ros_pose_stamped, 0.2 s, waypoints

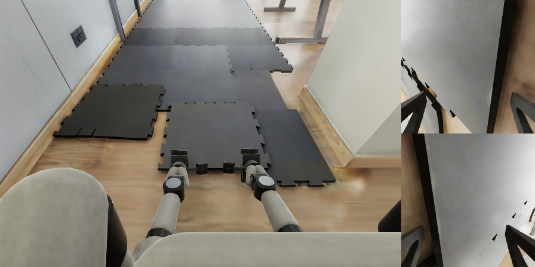R 573 -134 54, 75 1 -67, 67 2 75, 89. L 567 144 55, 75 1 -66, -66 0 -75, 88. Base. Camera 64 60 753, 70 0 -71, 0 -100 0
right_pose: {position: {x: 0.5734, y: -0.1338, z: 0.0537}, orientation: {x: 0.639, y: 0.652, z: 0.290, w: 0.288}}
right_gripper: {position: 0.0887}
left_pose: {position: {x: 0.5667, y: 0.1443, z: 0.0545}, orientation: {x: -0.646, y: 0.643, z: -0.288, w: 0.292}}
left_gripper: {position: 0.0880}
base: {forward: 0.0000, left: 0.0000, turn_left: 0.000}

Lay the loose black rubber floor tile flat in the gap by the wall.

right_pose: {position: {x: 0.5735, y: -0.1338, z: 0.0539}, orientation: {x: 0.638, y: 0.652, z: 0.290, w: 0.289}}
right_gripper: {position: 0.0855}
left_pose: {position: {x: 0.5669, y: 0.1443, z: 0.0548}, orientation: {x: -0.646, y: 0.643, z: -0.288, w: 0.293}}
left_gripper: {position: 0.0854}
